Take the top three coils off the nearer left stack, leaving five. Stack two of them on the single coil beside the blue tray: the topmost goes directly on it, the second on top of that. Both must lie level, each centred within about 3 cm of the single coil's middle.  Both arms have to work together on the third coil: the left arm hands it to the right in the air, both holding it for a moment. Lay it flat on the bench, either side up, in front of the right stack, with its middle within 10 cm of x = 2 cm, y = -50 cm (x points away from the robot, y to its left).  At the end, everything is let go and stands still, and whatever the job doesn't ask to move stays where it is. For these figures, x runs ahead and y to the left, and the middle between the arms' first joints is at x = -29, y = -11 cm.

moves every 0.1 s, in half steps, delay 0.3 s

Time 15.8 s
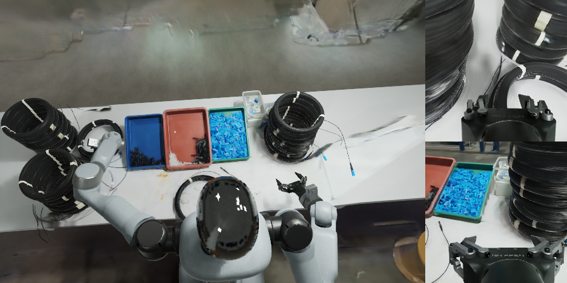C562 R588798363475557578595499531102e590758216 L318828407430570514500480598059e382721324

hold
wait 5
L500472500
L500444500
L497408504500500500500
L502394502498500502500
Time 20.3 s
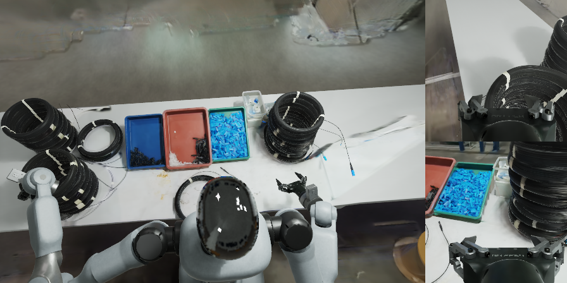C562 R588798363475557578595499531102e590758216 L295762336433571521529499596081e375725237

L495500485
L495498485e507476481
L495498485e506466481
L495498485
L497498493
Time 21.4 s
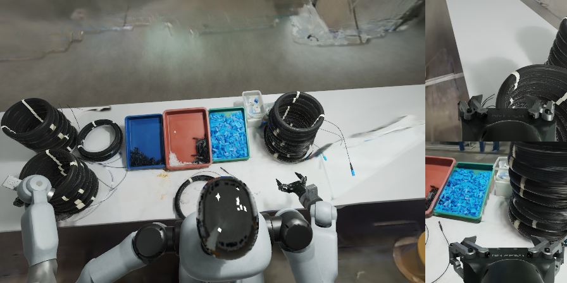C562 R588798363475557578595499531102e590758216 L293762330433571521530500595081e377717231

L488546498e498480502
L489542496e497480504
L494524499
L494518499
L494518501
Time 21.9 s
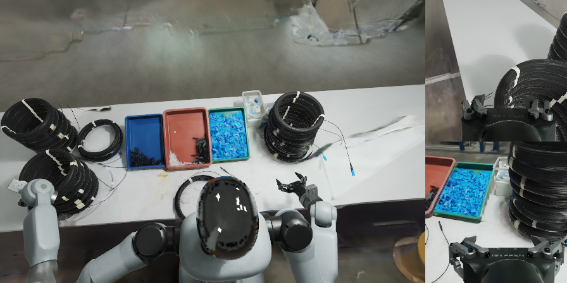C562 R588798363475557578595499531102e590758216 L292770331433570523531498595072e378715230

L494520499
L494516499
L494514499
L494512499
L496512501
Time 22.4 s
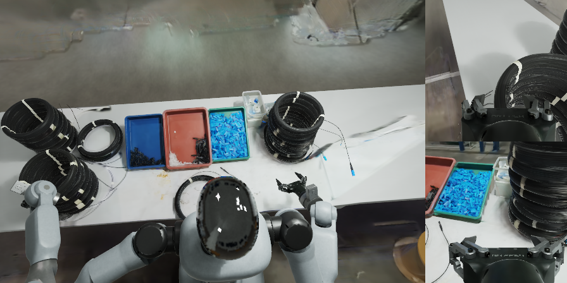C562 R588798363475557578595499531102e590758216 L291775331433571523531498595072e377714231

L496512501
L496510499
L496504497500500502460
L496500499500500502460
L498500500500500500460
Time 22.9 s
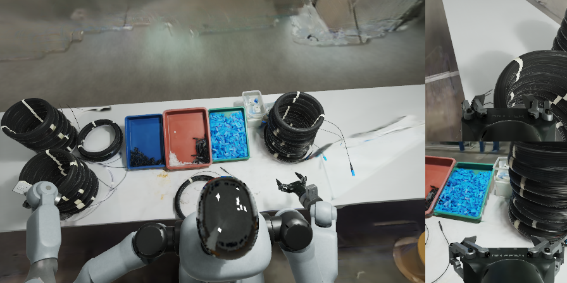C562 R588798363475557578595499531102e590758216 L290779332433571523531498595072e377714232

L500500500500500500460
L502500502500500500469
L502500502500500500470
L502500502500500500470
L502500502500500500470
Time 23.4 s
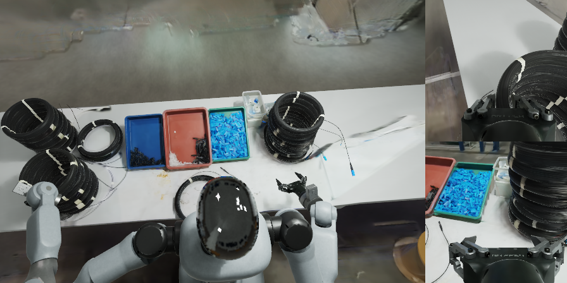C562 R588798363475557578595499531102e590758216 L290779331433570523531499595031e377714232

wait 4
L503472505507500497490
L504444509513500494490
L506412525523498494490
L505398538527494495490
L512430555519494497490
L515462566510492502490
L524488569504492501490
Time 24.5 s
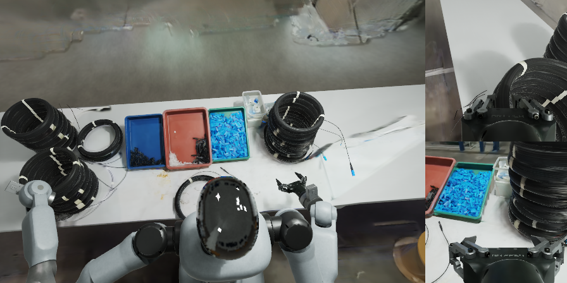C562 R588798363475557578595499531102e590758216 L292769334436572529530489595031e377716231

L521490567504492501490
L520490569504492501490
L517490566502492502490
L517492564502492502490
L517492564504490501490
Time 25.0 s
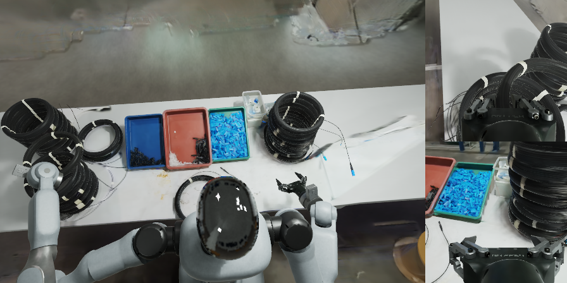C562 R588798363475557578595499531102e590758216 L299764351435571528524483596031e372715243

L515492564504490501490
L515492564502490502490
L515494564502490502490
L515494564502490500490
L513494563502490500490
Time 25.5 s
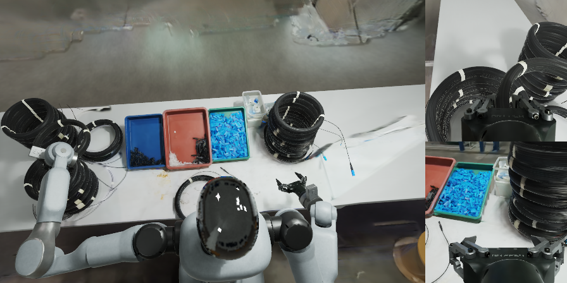C562 R588798363475557578595499531102e590758216 L305764366433570525518483597031e367712259

L513494563504490501490
L513500561504490501490
L513504561502490502490
L512514559502490502490
L512520557502490500490
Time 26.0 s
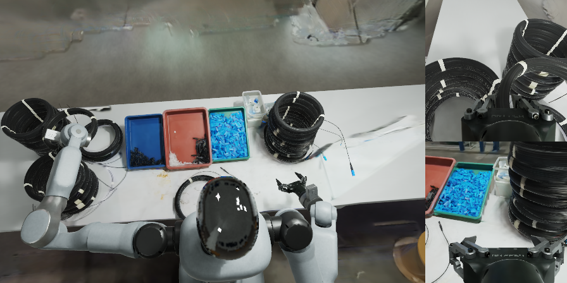C562 R588798363475557578595499531102e590758216 L312765385432570519510483598031e366708281

L506532548502492500490
L504538545502492502490
L500548535502492502490e519490554
L499552530502494500490e518490548
L491550519502494502490
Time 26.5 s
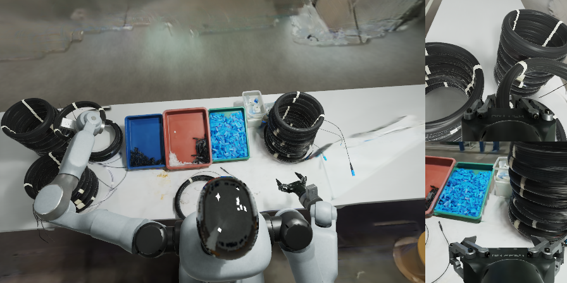C562 R588798363475557578595499531102e590758216 L318773400430570515504483599031e369707299

L489554514504496503490
L491562504
L487560502
L487554502e511506520
L488544500e509504518
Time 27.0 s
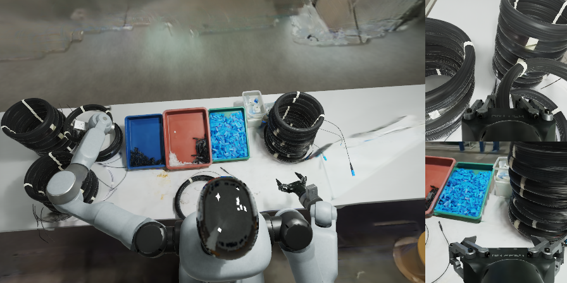C562 R588798363475557578595499531102e590758216 L321790406430571513501484599031e373708310

L486528501
L485508503
L487508502
L487510504
L489512502
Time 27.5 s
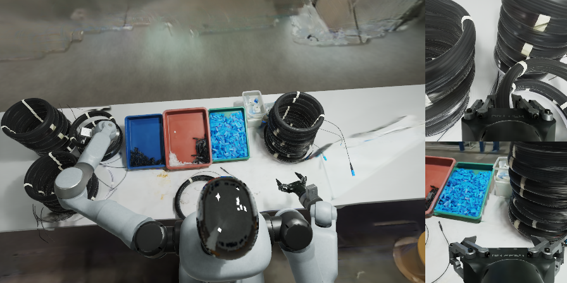C562 R588798363475557578595499531102e590758216 L321803405430571512501484599031e375711314

L489506504
L489502506
L489502504
L489500504
L489500504
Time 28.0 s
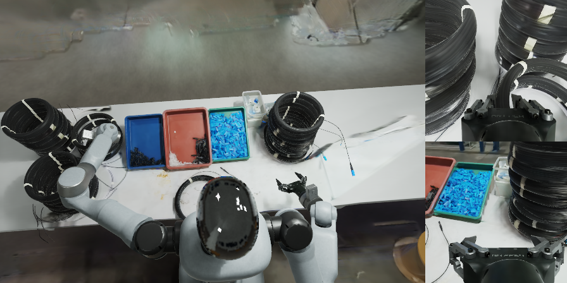C562 R588798363475557578595499531102e590758216 L321808405430571512501484599031e376713316

L489500506
L489494506e503494507
L489490504e503492505
L487484506
L488486508
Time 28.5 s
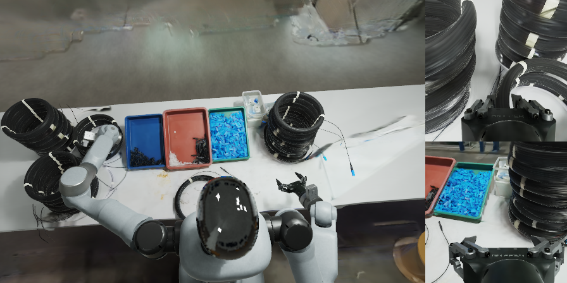C562 R588798363475557578595499531102e590758216 L321812405430571512501484599031e377714316

L489486506
L489486506
L489488504
L491492503
L494496501
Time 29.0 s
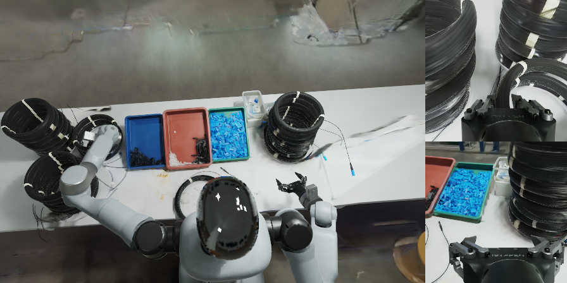C562 R588798363475557578595499531102e590758216 L321811406430570512501484599031e377713317

hold
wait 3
L496510499502498500490
L492520499
L495530495502500498490
L500530498
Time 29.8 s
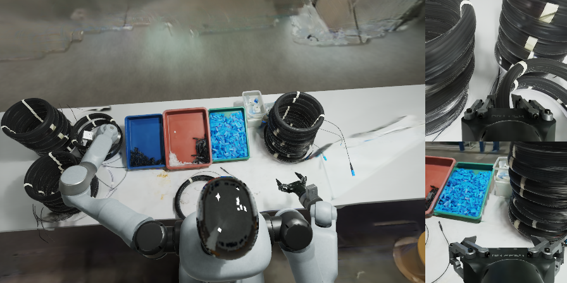C562 R588798363475557578595499531102e590758216 L319810406430570513500482598031e377713317

L500524498
L498520498500498498490
L502516500
L504516501
L504518499
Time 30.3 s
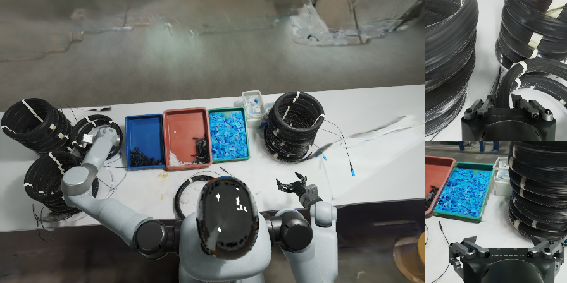C562 R588798363475557578595499531102e590758216 L317815406430570514500480598031e377716317

L506518499
L506514499
L506510501500500500529
L504508501500500500529
L506508499498500500524
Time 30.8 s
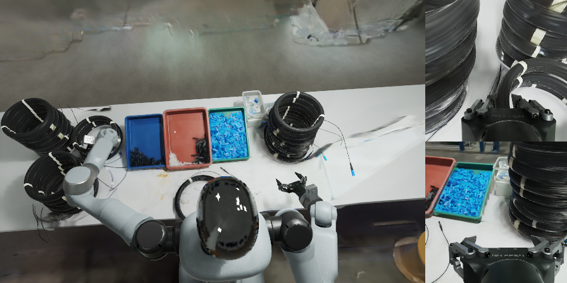C562 R588798363475557578595499531102e590758216 L317818406430570514499480598031e378717318

L509512494496502497508
L510514492
L508514491
L507512493
L505510495
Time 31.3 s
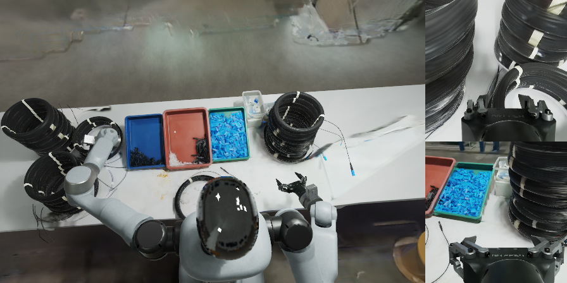C562 R588798363475557578595499531102e590758216 L317817407429569515499478598058e378717318

L505506497
L504504499
hold
hold
hold
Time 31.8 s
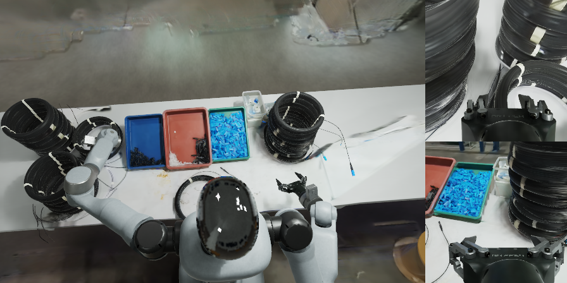C562 R588798363475557578595499531102e590758216 L318819406430570514500479598059e378717318

hold
L500472500
L500442500
L497404506500500502500
L500390502494500501500
L501382506490500500500
L499382504487500502500
L496382497487500502500
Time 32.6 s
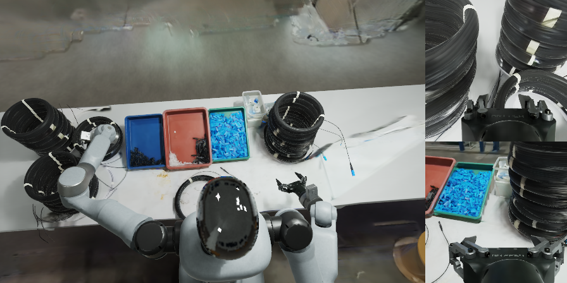C562 R588798363475557578595499531102e590758216 L318806405430570512499482598059e376712315

L495384493487502502500
L487402469489504502523
L481422448492506501523
L477454435494508501515
L482470442498508502500
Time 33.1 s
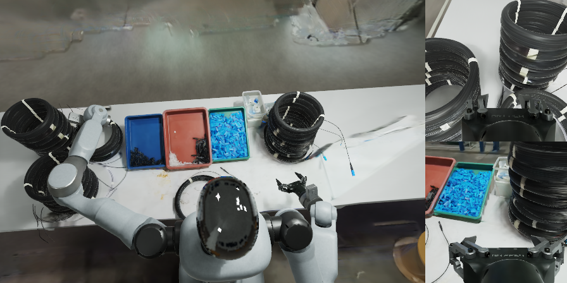C562 R588798363475557578595499531102e590758216 L318777403429571504500495600062e375702312

L485490438498508500500
L485494438500508500500
L483500436500508500500
L485502438500510498500
L482502440502510498500
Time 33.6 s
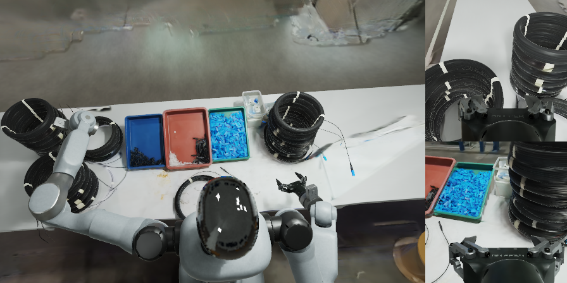C562 R588798363475557578595499531102e590758216 L312768387429570505506500600081e369701295

L482500440502508500500
L484500440502508500500
L484500440502508500500
L483502438502508498500
L484500440502508498500
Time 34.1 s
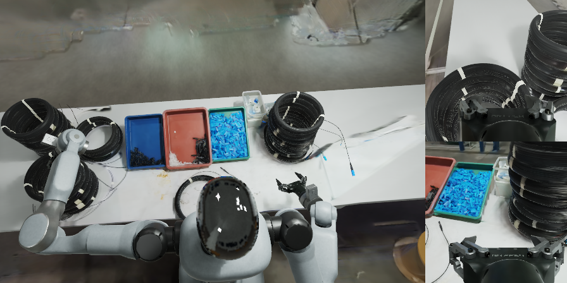C562 R588798363475557578595499531102e590758216 L306769370430570510514501599081e366709273

L480500440502508500500
L482500440502508500500
L481500438502506500500
L481500438502506500500
L488500463
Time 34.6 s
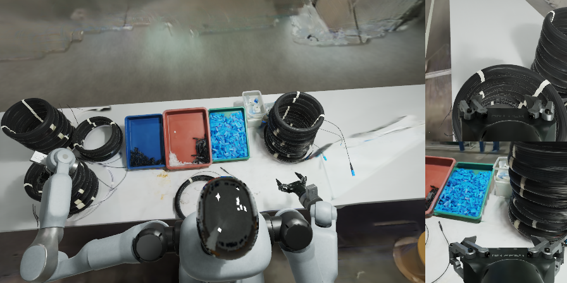C562 R588798363475557578595499531102e590758216 L301770353431571515521501598081e369719254

L490500468502504500500
L488498465502506500500
L484502452500502500500
L492498478e509484475
L493498482502502500500e506478477
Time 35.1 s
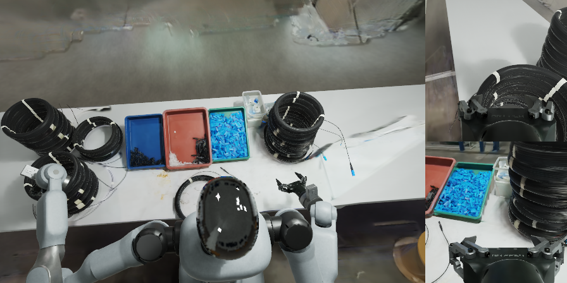C562 R588798363475557578595499531102e590758216 L298770341432571519527500596081e373724242

L493498481
L492500474500502500500
L493500482
L495498485e505478483
L494498487e505472485
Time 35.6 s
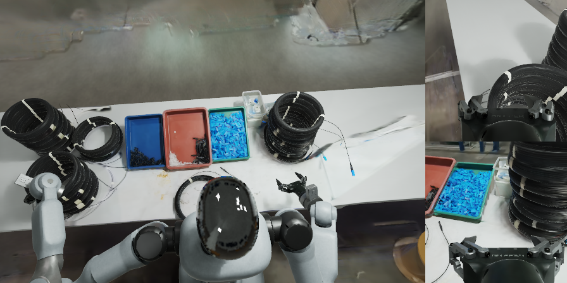C562 R588798363475557578595499531102e590758216 L296771335433571521529499596081e376723235

L495498485500502502500
L495500485
L494500487
L497498493e501482492
L496496497e501482494
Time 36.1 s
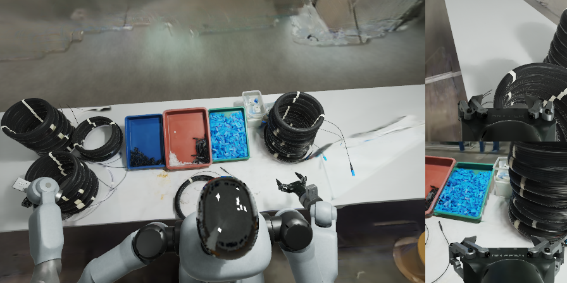C562 R588798363475557578595499531102e590758216 L295771331433571522530500595081e378720231

L498496498
hold
hold
hold
L493514503502500500490
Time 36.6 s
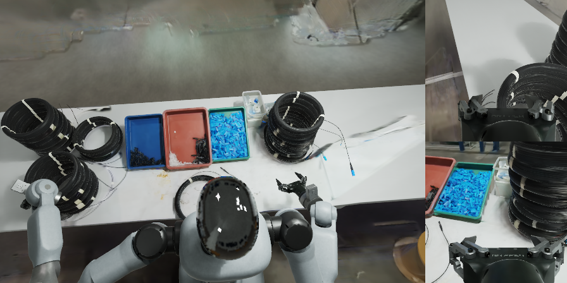C562 R588798363475557578595499531102e590758216 L294771330432571522530500595081e378718230

L489530506502500500490
L485546503498500500493
L484546507
L485542503e491482515
L490524498e495482507
L492520497
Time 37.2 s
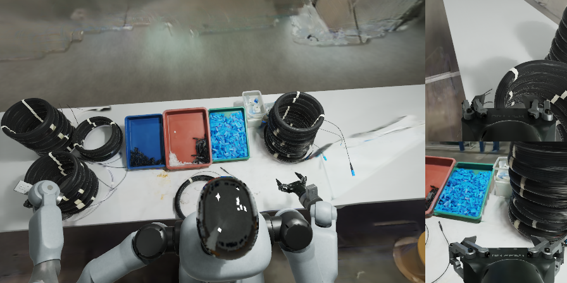C562 R588798363475557578595499531102e590758216 L292777332433570523531499595072e378718231

L494520501
L492522499
L492518499
L494516499
L494514499
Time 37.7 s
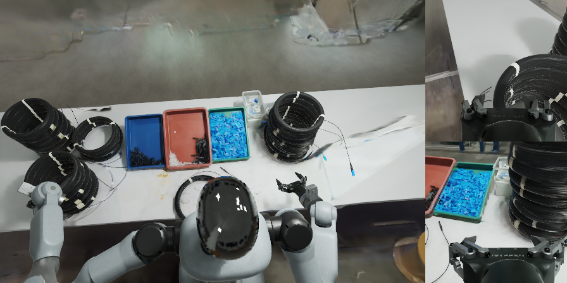C562 R588798363475557578595499531102e590758216 L291784333433570523531499595072e376716233

L494512499
L494514497
L496510499
L496506497500500500460
L496502499500500500460
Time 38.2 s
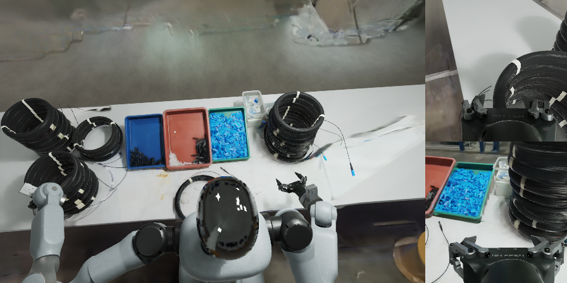C562 R588798363475557578595499531102e590758216 L290787333433571523531499595072e376715234

L497502495500500500460
L497500495500500500460
L502500502500500500469
L502500502500500500470
L502500502500500500470
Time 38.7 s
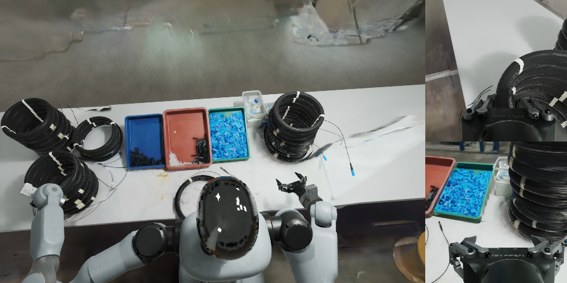C562 R588798363475557578595499531102e590758216 L289788332433570522531499595031e376715234

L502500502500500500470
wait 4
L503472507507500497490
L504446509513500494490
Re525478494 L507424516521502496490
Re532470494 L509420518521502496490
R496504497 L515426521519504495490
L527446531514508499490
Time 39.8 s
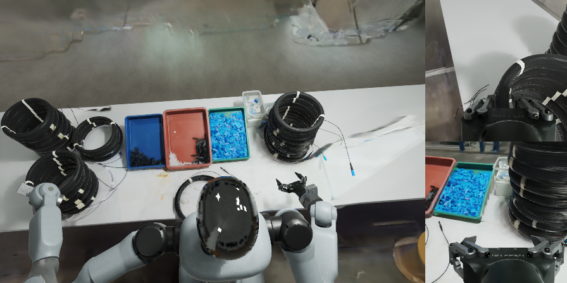C562 R588798363475556579595499531102e591758216 L291783334436572526532493595031e377716233

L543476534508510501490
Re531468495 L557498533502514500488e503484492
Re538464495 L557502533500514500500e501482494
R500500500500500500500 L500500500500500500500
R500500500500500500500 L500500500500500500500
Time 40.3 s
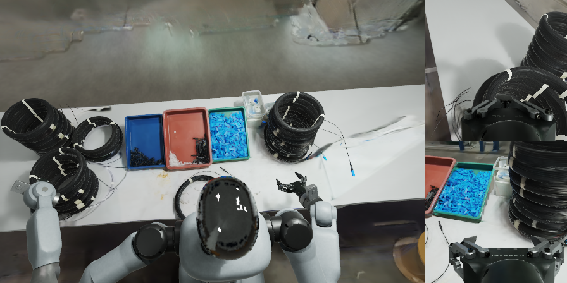C562 R588798363475556579595499531102e594755215 L300771342440570540538482590000e379718229

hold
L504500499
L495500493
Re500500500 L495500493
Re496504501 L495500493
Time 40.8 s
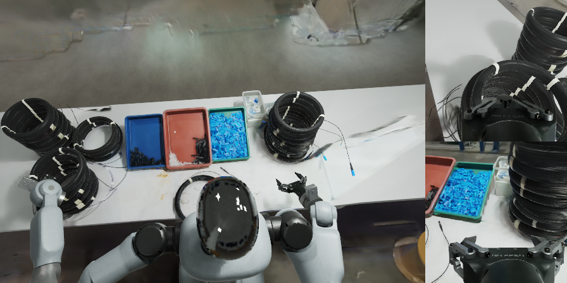C562 R588799363475557578595499531102e597752215 L305771346442570543543481588000e379716228

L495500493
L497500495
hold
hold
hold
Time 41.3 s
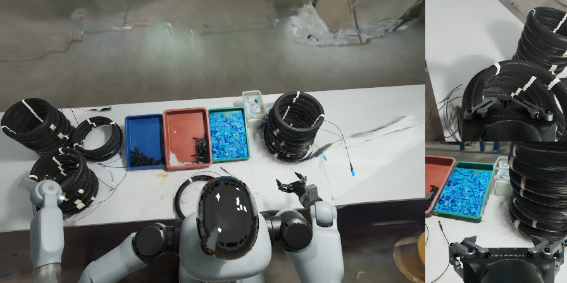C562 R588799363475557578595499531102e597752215 L305772345442570542542481589000e379716228

L492498490496496501540
L487498481491492504540
L485496483489492504540
L486496485489492504540
L488496486489492504540
L495500493494496501528
L496498497496496501513
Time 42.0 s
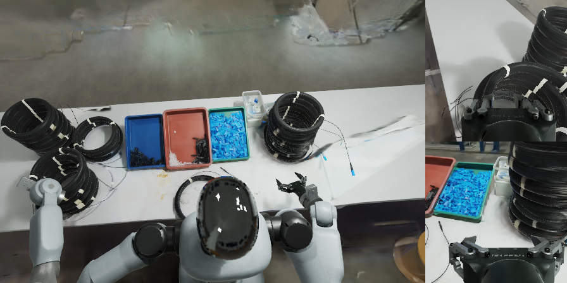C562 R588799363475557578595499531102e597752215 L301771341438571534537489592046e378715230

L495498493495496503500
L496498497496498501500
L495498493496496501500
L495498495496496501500
L495500495494496501500
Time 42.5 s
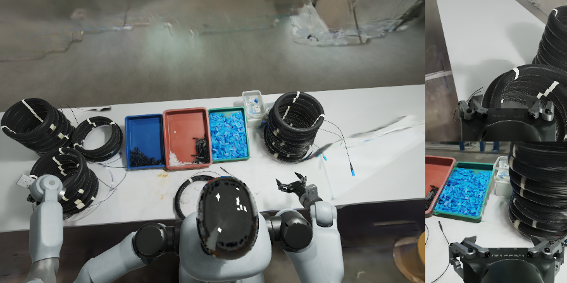C562 R588799363475557578595499531102e597752215 L299770337434571526533496594080e377714232

hold
hold
hold
hold
hold
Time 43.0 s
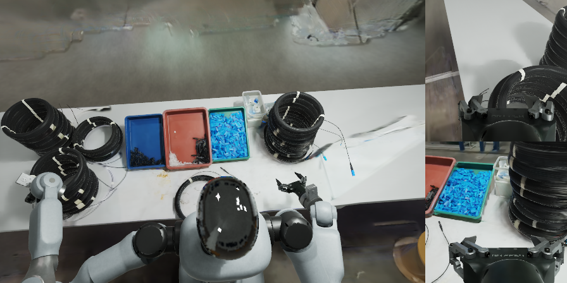C562 R588799363475557578595499531102e597752215 L298770335433571521530500595080e376713234

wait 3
L498516500502500502491
L496532501502500502491
L494548499498502500493
L492546499
L492542499e499514504
L496524499e500518500
L497518504
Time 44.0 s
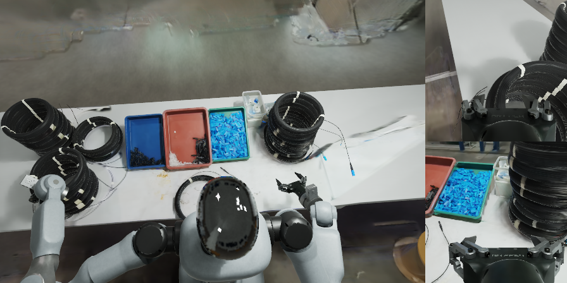C562 R588799363475557578595499531102e597752215 L297777336433571522531500595072e375713234

L495518503
L494520501
L496514501
L496512501
L496512501
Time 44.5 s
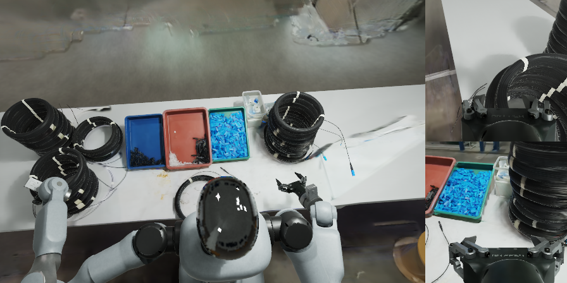C562 R588799363475557578595499531102e597752215 L296783336433571522531500595072e375715235

L496512499
L498514500
L498510500
L498504500502500500460
L498500502502500500460
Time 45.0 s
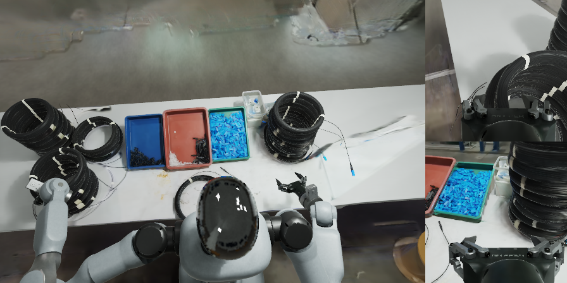C562 R588799363475557578595499531102e597752215 L295787337433571522531500595072e375715236

L498500498500500500460
L498500498500500500460
L500500500500500500469
L500500500500500500470
L500500500500500500470
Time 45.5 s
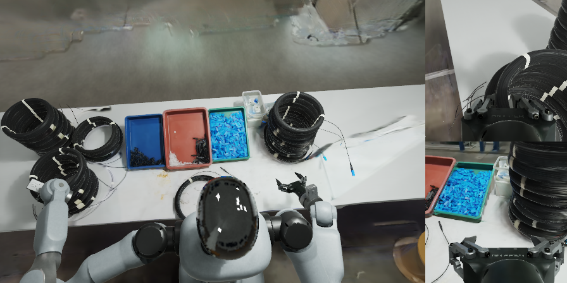C562 R588799363475557578595499531102e597752215 L295787337433571522531499595032e374715236

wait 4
L502472502509500497490
L503442507517500495490
L511422520521502496490
Re521480498 L519418532521504498490
Re527474499 L522424534521506498490
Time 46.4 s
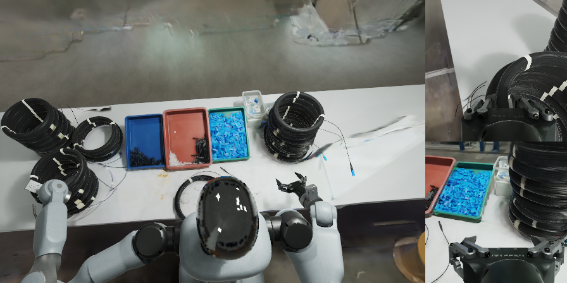C562 R588799363475557578595499531102e597752215 L295785336434571524531496595030e375715235

R496502497 L536450539514510499490
L551472544508514499490
L564486552504518501490
Re526472501 L562486552504518501490
Re533468500 L561490547504518501490
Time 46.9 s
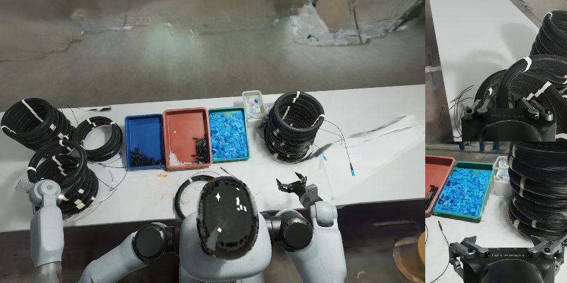C562 R588799363475557578595499531102e600749215 L302773341438570536535484592030e379718229

R498504498 L562492550504518501490
L564492550502518502490e492484509
L562490550502518502490e492484511
Re524474502 L562488550504518501490
Re528470503 L562488550504518501490
